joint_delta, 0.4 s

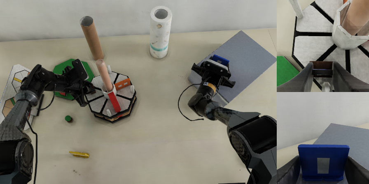R joints 23 118 -55 65 -59 -28, 480 -300 140, 83 -52 -21, -53 -85 0, 61. L joints 2 109 -75 -40 53 92, 412 205 126, 24 -49 -84, -91 -41 -2, 25. Camera 70 22 865, 39 0 -92, -5 -100 -2

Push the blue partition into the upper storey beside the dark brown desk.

R499500505492504502459 L493510511494492498475
